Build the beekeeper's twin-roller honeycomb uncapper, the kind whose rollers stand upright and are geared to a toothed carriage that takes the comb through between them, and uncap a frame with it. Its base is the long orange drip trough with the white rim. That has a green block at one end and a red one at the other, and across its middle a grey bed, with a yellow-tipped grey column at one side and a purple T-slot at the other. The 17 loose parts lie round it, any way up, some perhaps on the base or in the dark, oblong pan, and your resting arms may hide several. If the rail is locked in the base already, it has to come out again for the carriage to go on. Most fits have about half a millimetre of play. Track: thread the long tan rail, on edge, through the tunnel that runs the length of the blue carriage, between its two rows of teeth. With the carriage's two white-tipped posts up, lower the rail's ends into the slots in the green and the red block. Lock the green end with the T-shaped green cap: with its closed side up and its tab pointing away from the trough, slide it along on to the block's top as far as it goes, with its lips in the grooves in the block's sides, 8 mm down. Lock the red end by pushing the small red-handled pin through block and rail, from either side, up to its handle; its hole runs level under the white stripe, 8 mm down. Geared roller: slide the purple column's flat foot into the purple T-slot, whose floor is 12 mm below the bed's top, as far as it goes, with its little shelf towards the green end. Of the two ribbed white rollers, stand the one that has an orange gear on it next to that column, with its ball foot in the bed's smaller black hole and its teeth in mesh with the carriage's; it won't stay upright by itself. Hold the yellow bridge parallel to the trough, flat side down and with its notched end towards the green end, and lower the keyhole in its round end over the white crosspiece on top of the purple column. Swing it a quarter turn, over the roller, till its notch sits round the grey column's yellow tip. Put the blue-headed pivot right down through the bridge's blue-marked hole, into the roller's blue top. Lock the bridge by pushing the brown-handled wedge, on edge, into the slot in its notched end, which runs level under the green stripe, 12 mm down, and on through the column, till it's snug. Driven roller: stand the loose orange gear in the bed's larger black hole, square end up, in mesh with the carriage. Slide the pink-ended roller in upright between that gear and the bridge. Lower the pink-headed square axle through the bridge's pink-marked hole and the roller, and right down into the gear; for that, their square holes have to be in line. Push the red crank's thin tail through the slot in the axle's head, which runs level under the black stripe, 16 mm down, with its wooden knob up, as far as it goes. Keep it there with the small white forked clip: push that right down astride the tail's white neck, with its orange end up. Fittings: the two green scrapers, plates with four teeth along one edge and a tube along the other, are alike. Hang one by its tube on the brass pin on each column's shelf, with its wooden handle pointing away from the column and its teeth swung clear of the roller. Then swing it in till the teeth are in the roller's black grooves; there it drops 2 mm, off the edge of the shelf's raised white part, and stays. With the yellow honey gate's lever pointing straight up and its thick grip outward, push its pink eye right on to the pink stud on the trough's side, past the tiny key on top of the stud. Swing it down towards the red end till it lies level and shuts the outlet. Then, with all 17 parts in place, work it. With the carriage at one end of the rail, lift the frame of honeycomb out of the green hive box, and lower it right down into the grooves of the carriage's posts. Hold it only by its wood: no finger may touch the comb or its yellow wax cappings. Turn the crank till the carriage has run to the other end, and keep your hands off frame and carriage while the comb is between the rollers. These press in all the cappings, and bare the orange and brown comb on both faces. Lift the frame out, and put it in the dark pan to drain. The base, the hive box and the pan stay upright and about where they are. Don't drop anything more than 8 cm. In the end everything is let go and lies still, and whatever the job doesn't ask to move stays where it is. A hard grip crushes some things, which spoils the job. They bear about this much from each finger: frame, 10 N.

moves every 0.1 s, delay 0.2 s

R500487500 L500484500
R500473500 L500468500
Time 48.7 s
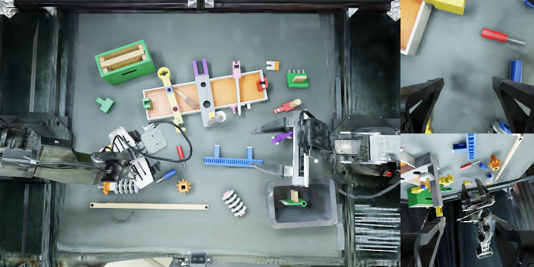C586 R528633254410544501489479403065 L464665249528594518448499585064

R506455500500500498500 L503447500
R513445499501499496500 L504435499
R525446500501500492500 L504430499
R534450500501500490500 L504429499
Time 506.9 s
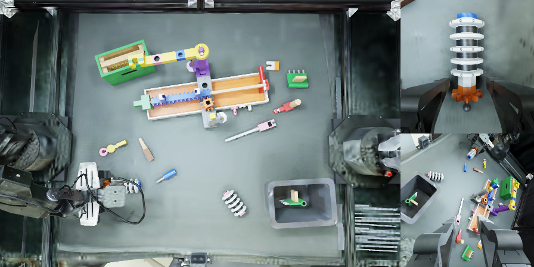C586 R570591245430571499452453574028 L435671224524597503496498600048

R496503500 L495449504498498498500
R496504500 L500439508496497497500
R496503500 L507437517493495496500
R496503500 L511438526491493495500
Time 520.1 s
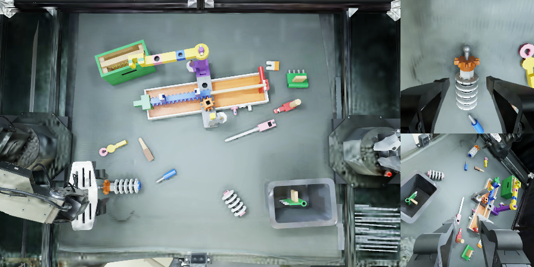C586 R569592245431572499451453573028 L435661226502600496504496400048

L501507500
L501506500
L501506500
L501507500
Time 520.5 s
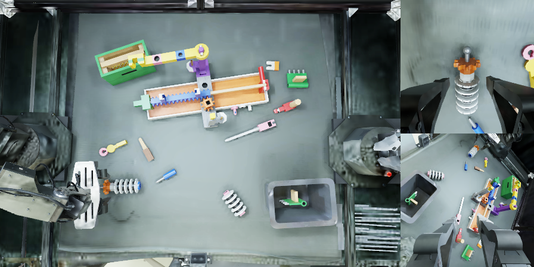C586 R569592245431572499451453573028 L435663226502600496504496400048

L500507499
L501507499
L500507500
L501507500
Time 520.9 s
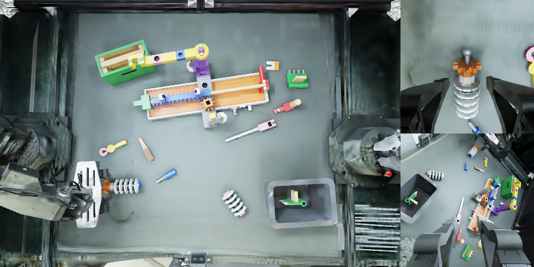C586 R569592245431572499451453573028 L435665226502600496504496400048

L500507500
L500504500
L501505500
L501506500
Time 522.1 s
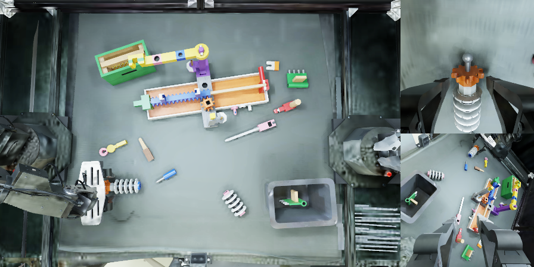C586 R569592245431572499451453573028 L435671226502600496504496400048

hold
hold
L500500500500500499460
L500501500500500499460
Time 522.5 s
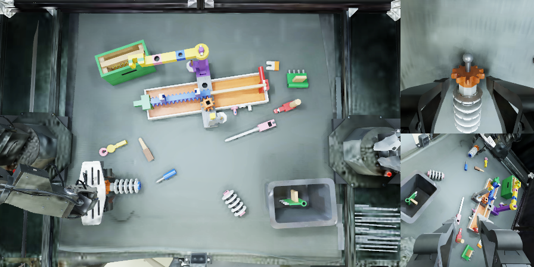C586 R569592245431572499451453573028 L435671226502600496504496400048

L501500500500500499467
L500500500500500499480
L501499500500499499480
L500500500500499500480
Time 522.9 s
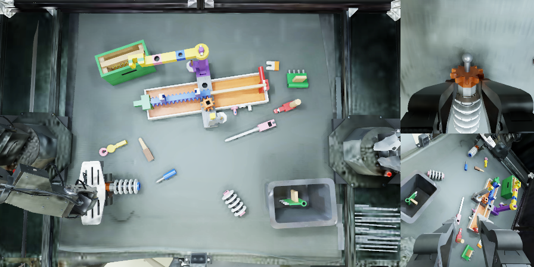C586 R569592245431572499451453573028 L435671226502600496504496400022

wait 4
R491497509506499503500 L500485500
R481494519512499505500 L501469500
R483495517509501504500 L503472498
R482494519511501504500 L513473505503501494490
R478492521515499505500 L521471513506501491490
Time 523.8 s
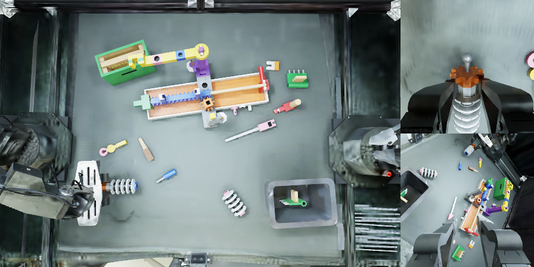C586 R565590250428569506453445569028 L434665226501600497504497400022

R481492519514499504500 L520475512506501492490
R482492521514499504500 L525480516508501490490
R480491524517499504500 L531483521510501488490
R484491521514500504500 L529485518508500489490
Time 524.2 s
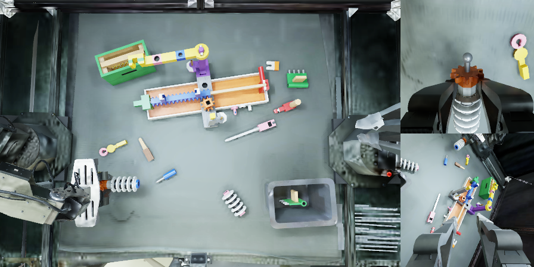C586 R558589256424564515455433558028 L439659230508600505502505400022

R484490519515498504500 L531484519509500488490
R482489521517498504500 L535482522510501486490
R485491519514499503500 L530485518508501488490
R486491518515498502500 L532484518509502488490
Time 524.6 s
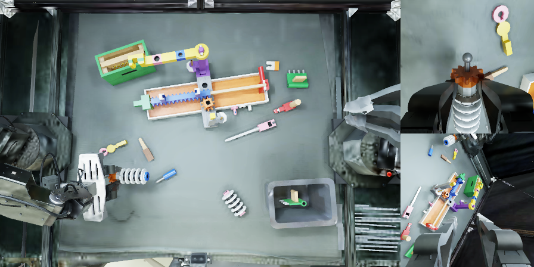C586 R552586263421556525458421545028 L448655237521596517502517401022

R485489520518498502500 L536481519510502486490
R487490517515499502500 L531483515508502488490
R487488516516498502504 L532481515508502488490
R485487517519497502500 L536477516510503486490
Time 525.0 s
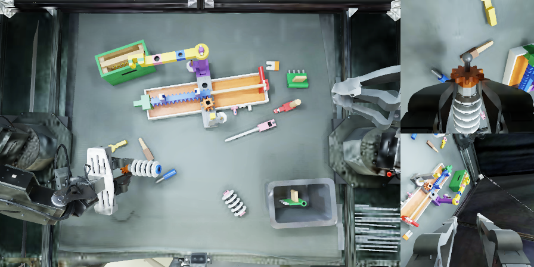C586 R546584269419549533460413530028 L457651243534590526502527404022

R489489515515498502500 L530480513508503488490
R488488514516498501500 L531478512508504487490
R487487516518497501500 L535474512509505485490
R489489512515497501500 L530477510508504488490
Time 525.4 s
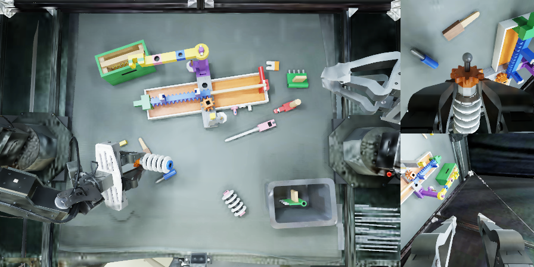C586 R541581275418541539460409513031 L465646246546582533502536407022

R489487512516498502505 L531475508508505488490
R487485513519497501505 L535472507509506486490
R490488509515497500500 L528476506507505488490
R490488509516497500500 L529474504508506488490
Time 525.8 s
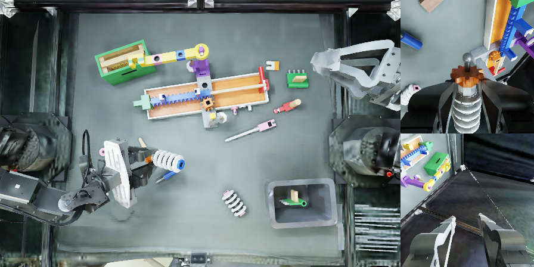C586 R536579279416533543461408493035 L475640249559572537502545411022

R488484511519496501500 L534470503509508486490
R491485508515497501500 L527476503507506489490
R491486508516497501500 L528476500508508489490
R488484507520495501500 L532473498510510487490
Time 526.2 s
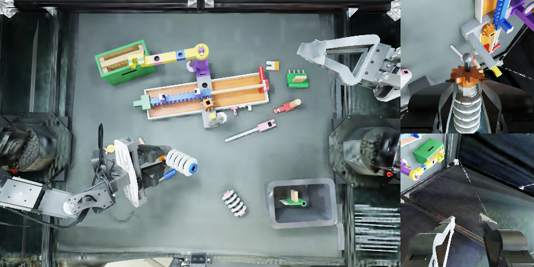C586 R532577283415526545460411476036 L483634249570561537501552415022

R485482507523494500506 L535472495510512487490
R485484507523495500506 L534473493510513488490
R485485506523494500505 L523479496507508492490
R485484504523494500500 L513484499504504495490
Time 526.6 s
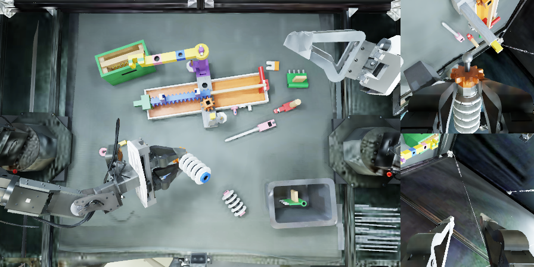C586 R526575287412517545461420454041 L492628246581548533496561421022

R485485503522494500500 L507488502502501497490
R485486501523493499500 L506488503501500497490
R486485499523493499500 L506489503
R486486499522493500500 L505489504
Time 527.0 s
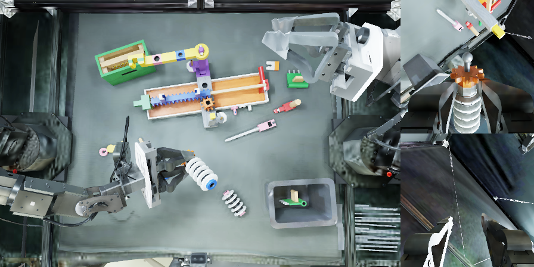C586 R520574289409509541463437431043 L494627245583546531494563423022

R485486497522492500505 L505490504
R486486496522492500505 L505489503
R486487495522491500505 L505490503
R487488493523491500500 L505490503
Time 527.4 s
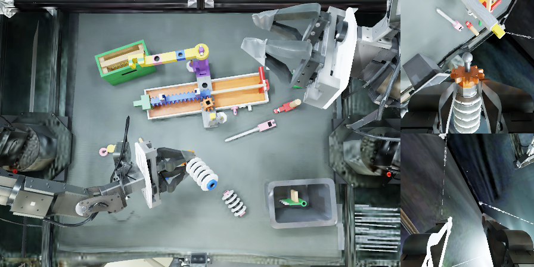C586 R513574290406503534468458415047 L494627246583545531494563423022

R487490492522491500500 L505490503
R488491491521490500500 L505489503
R488493490521490501500 L505489503
R489494490521490501500 L503492503
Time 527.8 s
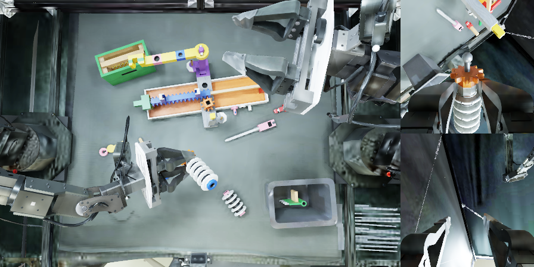C586 R507575288403499522478483404049 L495627246584545531495563423022

R490496488520489501506 L503492502
R490497488520489501506 L503493502
R491498486520488501505 L503493502
R492499485519488501500 L503493502
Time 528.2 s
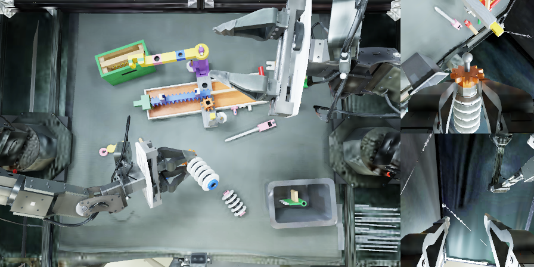C586 R502578286400499509491508401054 L495626246584545531495563423022

R493501485519487502500 L503493502
R494503485518487502500 L503493502
R496504484518486502500 L502494503
R497506483517486502500 L501496502
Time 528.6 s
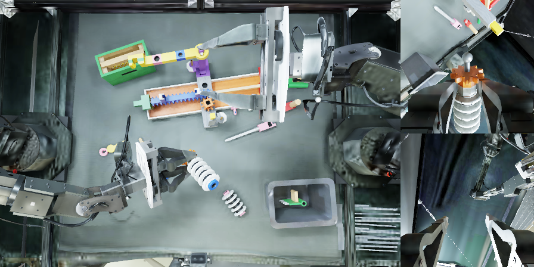C586 R498584281400501492508530405056 L495626246584544531495563423022

R499507483517485503500 L500496501
R500508482516485503500 L500497500
R503510482515484503500 L500497500
R504511481515483503500 L500498500
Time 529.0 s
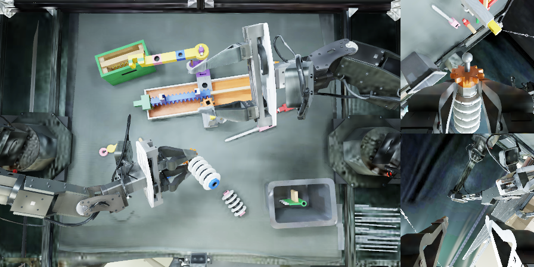C586 R496591275404505474525549416056 L495625246584544532496564423022

R506512481514483504500 L500498500
R508512481513483504500 L500497500
R510513480512482504500 L500498500
R512514481511481504500 L500498500
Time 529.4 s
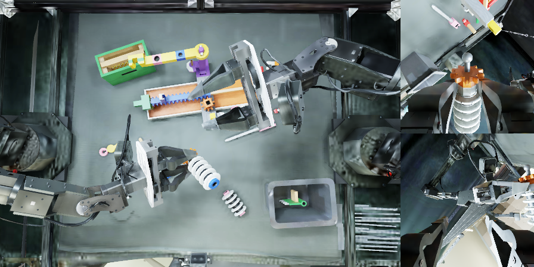C586 R496600268411511455541562433056 L495625246584544532496564423022

R515514481509480505500 L500498500
R517513481509480506500 L500497500
R518513481507480506500 L500497500
R518510483505482505500 L500498500
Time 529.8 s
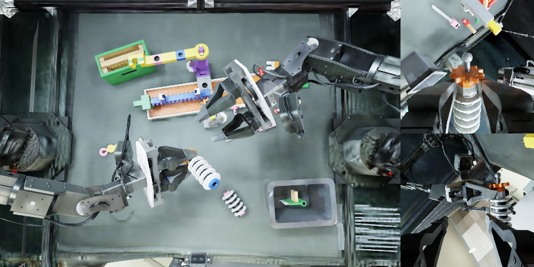C586 R500609261425515436554570453056 L495625246584544532496564423022

R513504488504487505500 L500498500
R506500488503491505500 L500498500
R501497487502494504500 L500498500
R499496486501495504500 L500498500
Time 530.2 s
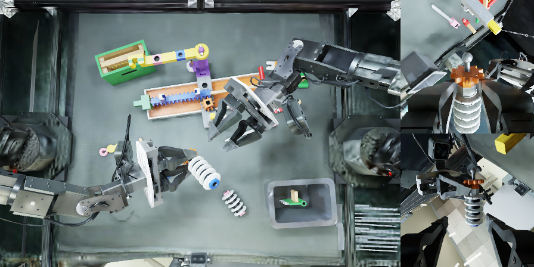C586 R504616255437516424559574467056 L495625246584544532496564423022

R497493485501497504500 L500498500
R495491488501498503500
R495490491
R496491494
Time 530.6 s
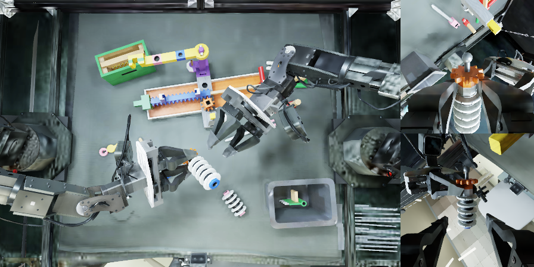C586 R504618251440516421560574470056 L495625246584544532496564423022

R497492497500501502500
R497494497
R497495498500500501500
R498495497
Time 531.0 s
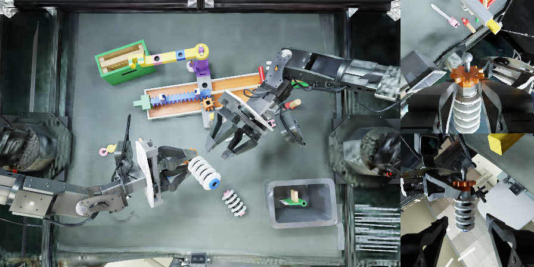C586 R503619251440517422560574470056 L495625246584543532496563423022

R499492497
R499489497
R499489497
R499489497
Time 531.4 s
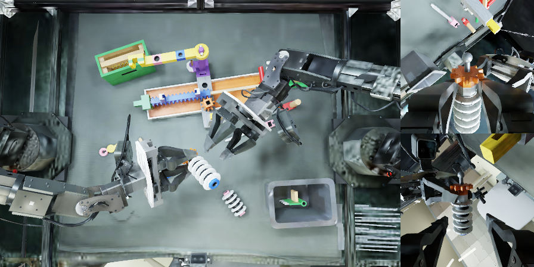C586 R503620250441517421561573470056 L495625246584543532496563423022

R499489497
R499489497
R499489497
R499489498
R500491499
R500493500
R500496500
R500498500
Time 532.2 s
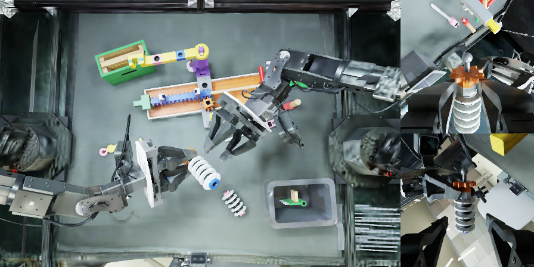C586 R502618250441517421560574470056 L495625246584543532496563423022

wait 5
R498500498
R496501496
R495501495
R495501494499501499500
R494503494
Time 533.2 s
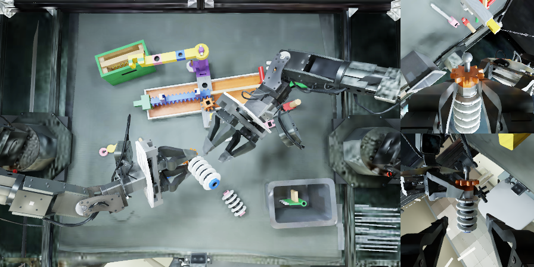C586 R501617249440516421559575471056 L495625246584543532496564423022

R495503494
R495504495
R494504494
R495505495498500499500
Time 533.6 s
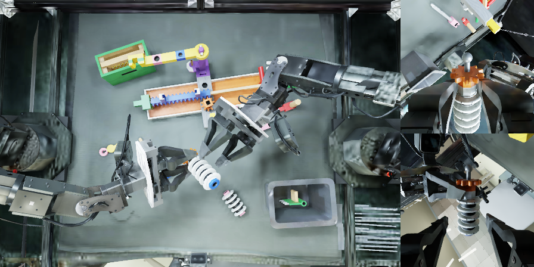C586 R500617247440516422559574470056 L495625246584543532496564423022

R494506495
R494506495
R494506494
R495506494
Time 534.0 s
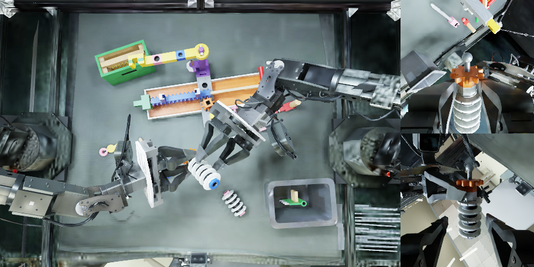C586 R498617245440515422559574468056 L495625246584543532496564423022

R494506494
R494506494
R494506494
R494506494
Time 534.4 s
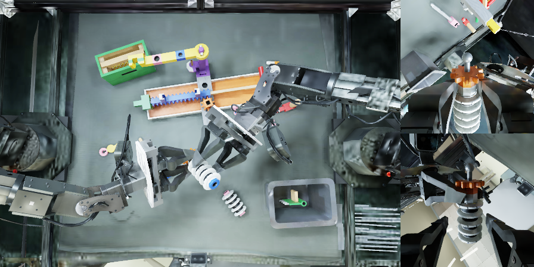C586 R497617243440515422559574468056 L495625246584543532496564423022

R496506496
R498505498
R499505500
R499505500
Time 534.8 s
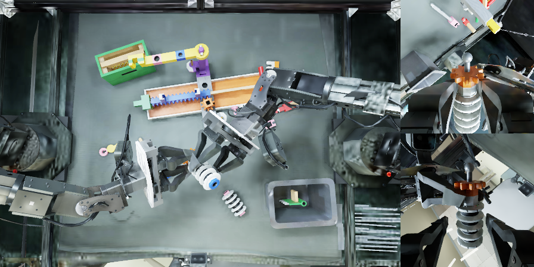C586 R495618241440515422560574468056 L495625246584543532496564423022

R499505500
R499505500
R499505500
R499505500
R499504500
R499503500
hold
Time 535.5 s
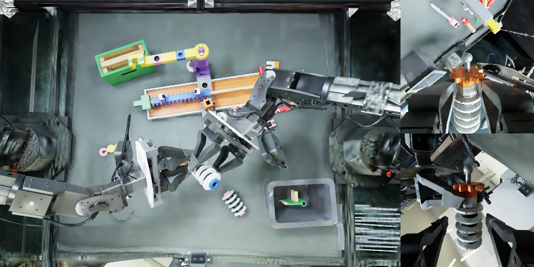C586 R495619241440515422560573468056 L495625246584543532496564423022

hold
hold
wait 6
R501499500500500500460
R500499500500500500460
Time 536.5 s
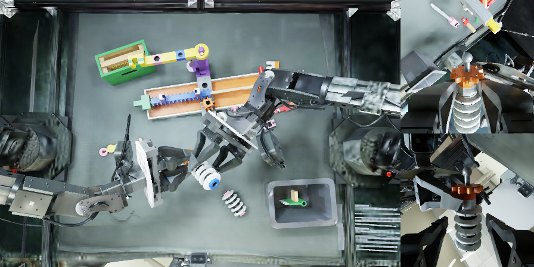C586 R495619241440515422560573468056 L495625246584543532496564423022

R500500500500500500460
R500500500500500500461
R500499500500500500461
R500499500500500500461
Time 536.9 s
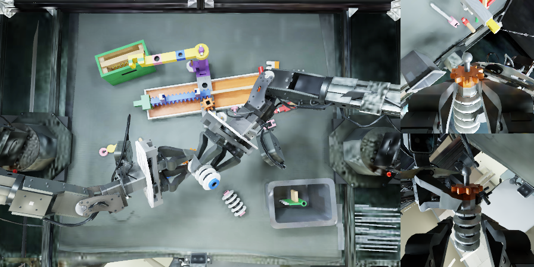C586 R495619241440515422560573468041 L495624246584543532496564423022

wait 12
L500500500500500500514
L500500501500500500514
L500500500500500500511
hold
hold
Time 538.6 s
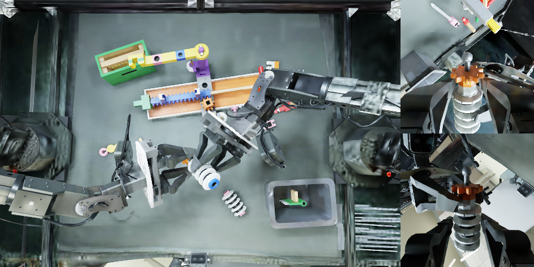C586 R495619241440515422560573468041 L496624246585543531496563423034

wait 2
L487494496
L474488490
L475489490
L473490500497497501500
L470489513495492501500
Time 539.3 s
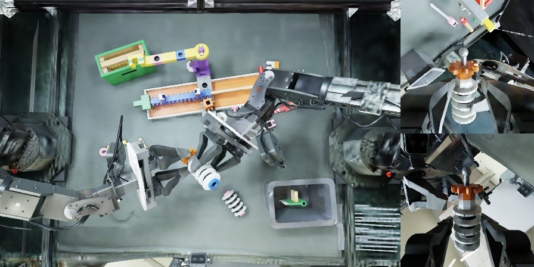C586 R495619241440515422560573468041 L490620244585543532497563423034

L473490515496491501500
L476492520495490502500
L477494527493488503500
L481496527493488502500
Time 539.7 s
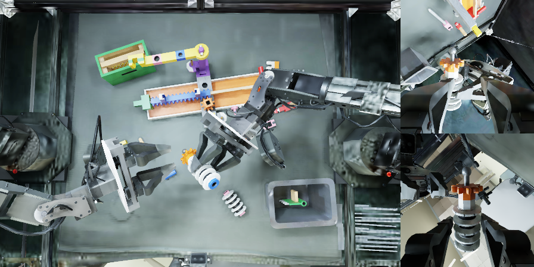C586 R495619241440515422560573468041 L482615249581545537505559419034

L480497531492486502500
L477498532490485503500
L481499527492488503500
L479498526491488502500
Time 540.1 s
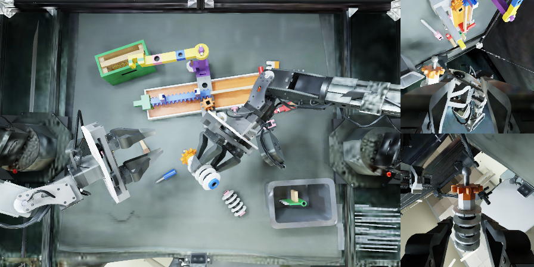C586 R495619241440515422560573468041 L474613258574550545517550415034

L475497526489487502500
L480498521491489502500
L478498520489489502500
L473498520486488502500
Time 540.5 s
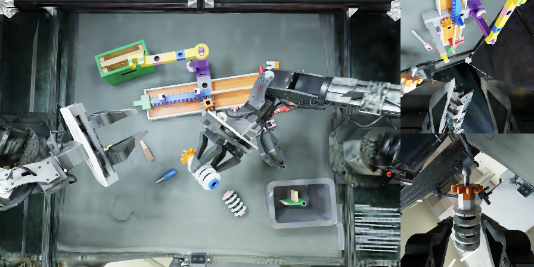C586 R495619241440515422560573468041 L466612267566557549529541413034

R497500511496505498490 L468497520483486502500
R495499522492511495490 L466497518482486502500
R494501530488515492490 L466497511481487501500
R495504537487516491490 L466497507480488501500
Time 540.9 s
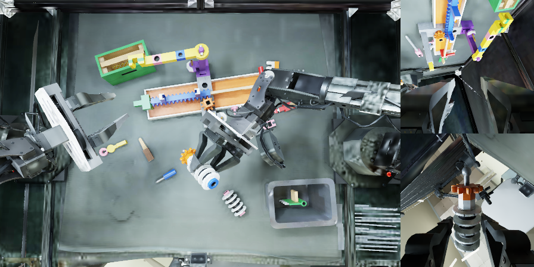C586 R494618243437513423560571463041 L456610274557567547541526413034

R496504538486516492490 L466497501479490500500
R497506539486516492490 L467495497479491499500
R498509538485516492490 L469492490478493497500
R499511539485516491490 L470490485478495496500
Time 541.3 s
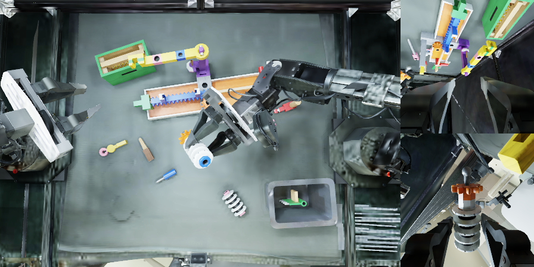C586 R492618255425508434556559442041 L442609276552577537553504415034

R500513539485516492490 L473487480479497494500
R502514539485516492490 L475484475479499492500
R502513527489511494490 L485489481485500495500
R503514525489510495490 L487487480487501494500
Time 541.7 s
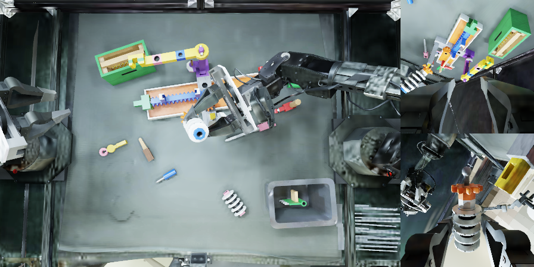C586 R492620268415504448548544424041 L431604270557580519556479420034

R504515528488511495490 L487483475486502493500
R504514526489510495490 L488484476488503493500
R506516531488512494490 L490484475489503493500
R507519536486513494490 L490482473490504492500
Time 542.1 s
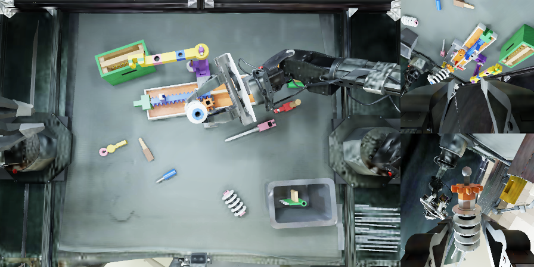C586 R493622276409501458540533414041 L425598263565576507552463423034

R509524540484515494490 L495488479493504495500
R510526542483516495490 L500495488497504498500
R508520528488510496490 L503500497
R508524525490509496490 L505501499
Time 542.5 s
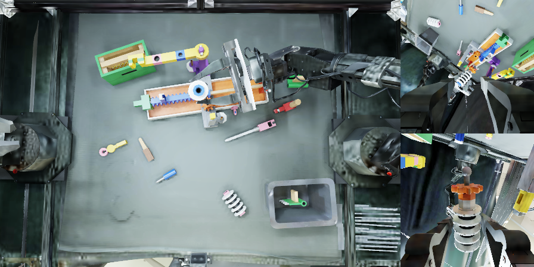C586 R495628288404500473526516405041 L422594256571570498545453424034

R509528525489509497490 L505501498
R510529524489509497490 L505501499
R509528518492507497490 L505501499
R507527510495504498490 L505501499
